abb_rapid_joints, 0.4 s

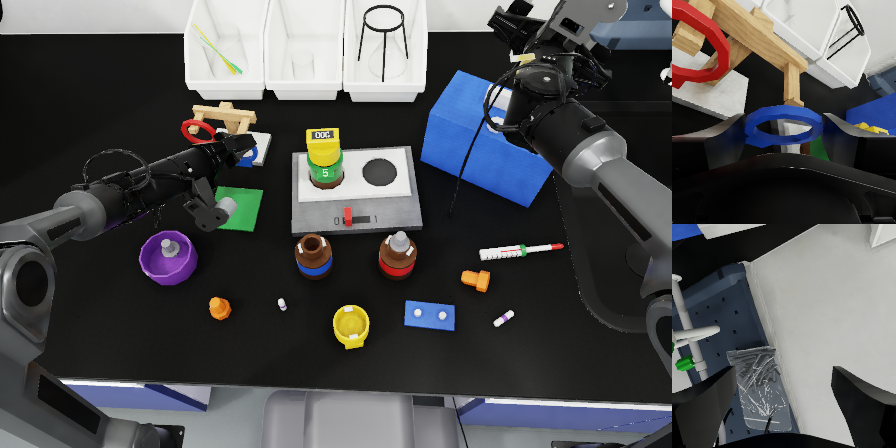R joints 20 105 -85 -83 39 112, 530 -250 281, 91 -34 -25, 40 87 29, 86. L joints 6 106 -53 72 -38 82, 458 216 102, 73 -52 -44, -8 -70 71, 64. Camera -9 4 697, 48 6 -87, 4 -100 -4
T_ROB_R: MoveAbsJ [20.2,104.5,-84.6,-83.3,39.0,112.0], vmax, fine, tool0;
T_ROB_R: g_MoveTo 85.5;
T_ROB_L: MoveAbsJ [5.7,106.3,-53.2,72.2,-38.0,82.2], vmax, fine, tool0;
T_ROB_L: g_MoveTo 63.5;

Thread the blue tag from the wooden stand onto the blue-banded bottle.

T_ROB_R: g_MoveTo 85.8;
T_ROB_L: MoveAbsJ [-2.4,86.8,-30.1,51.3,-26.3,79.8], vmax, fine, tool0;
T_ROB_L: g_MoveTo 22.9;
